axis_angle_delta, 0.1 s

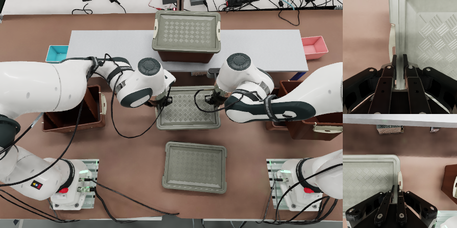R 305 -158 145, 0 1 -100, 1 -100 -1, 12. L 298 111 144, 0 0 -100, 1 -100 0, 12. Camera -43 32 1036, 32 2 -95, 0 -100 -3

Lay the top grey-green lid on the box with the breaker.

right position: 0.0 0.0 0.0; gripper: 2.8
left position: 0.0 0.0 0.0; gripper: 2.8
